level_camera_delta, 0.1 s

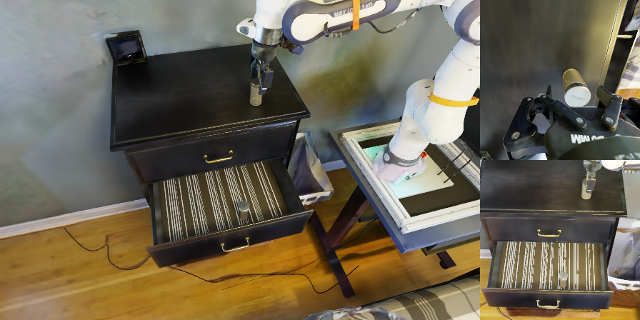R 70 589 779, -9 100 -3, 26 -1 -97, 88. Camera 658, 1 79 61, 100 -2 0

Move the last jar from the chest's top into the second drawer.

R500500500500500500460
